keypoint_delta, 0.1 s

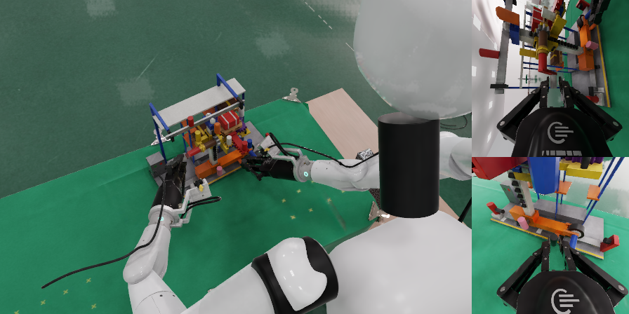R 30 1141 772, -68 56 48, 58 1 82, 21. L -166 1010 693, 9 32 94, 20 92 -34, 25. Camera 1196, 0 82 57, 100 0 0

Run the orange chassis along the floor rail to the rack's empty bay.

R514501511503500506499500498 L511502506499493502501501498
